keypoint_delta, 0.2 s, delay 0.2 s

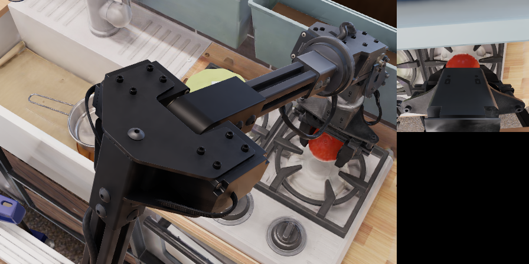R 152 539 325, -1 100 -4, 80 -1 -60, 42. Camera 600, 0 84 54, 100 0 0

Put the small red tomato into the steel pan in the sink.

R454492514534500481468501531
